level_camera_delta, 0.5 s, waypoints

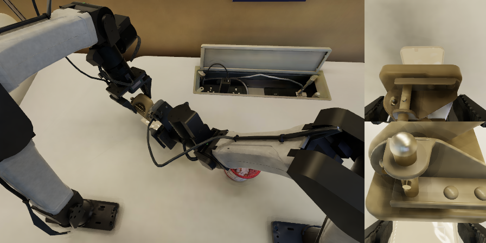R -101 515 242, -68 52 52, 61 -1 79, 54. L -150 451 283, 26 94 -23, 63 2 77, 51. Camera 566, -5 90 43, 100 5 0

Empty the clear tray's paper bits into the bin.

R496494505501501502460 L500500500500500500459
